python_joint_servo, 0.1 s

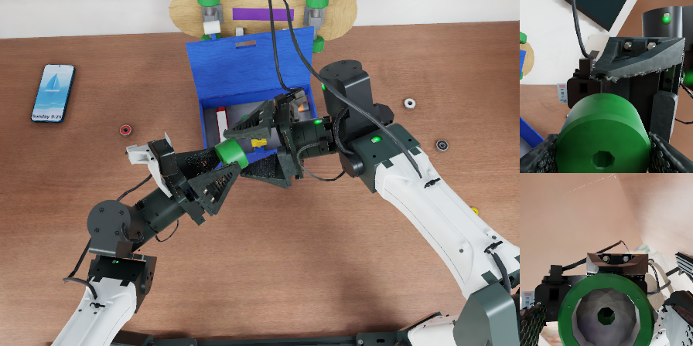R joints 23 91 71 -16 -65 83, 300 49 281, -4 97 -26, -42 -25 -87, 72. L joints -11 64 20 53 44 -37, 287 75 279, 56 -82 12, -74 -44 50, 52. Camera 23 20 891, 37 0 -93, -3 -100 -1
right.servo_j([0.407, 1.584, 1.233, -0.278, -1.136, 1.443])
right.gripper.move(0.072)
left.servo_j([-0.185, 1.120, 0.353, 0.919, 0.775, -0.645])
left.gripper.move(0.052)

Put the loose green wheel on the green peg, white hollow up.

right.servo_j([0.407, 1.584, 1.232, -0.277, -1.135, 1.444])
right.gripper.move(0.069)
left.gripper.move(0.011)
